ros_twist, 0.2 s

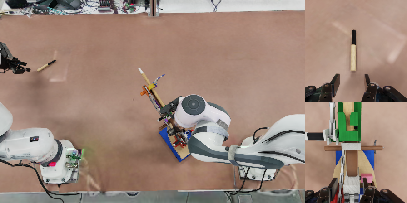R 87 -103 174, -2 1 -100, 57 -82 -2, 47. L 499 788 84, 30 -37 -88, -79 -62 -1, 45. Camera -85 18 1042, 34 0 -94, -1 -100 -1

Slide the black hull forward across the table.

right_twist: {linear: {x: 0.002, y: 0.000, z: 0.001}, angular: {x: 0.02, y: 0.00, z: 0.00}}
right_gripper: {position: 0.046}
left_twist: {linear: {x: 0.000, y: 0.000, z: 0.000}, angular: {x: 0.00, y: 0.00, z: 0.00}}
left_gripper: {position: 0.045}
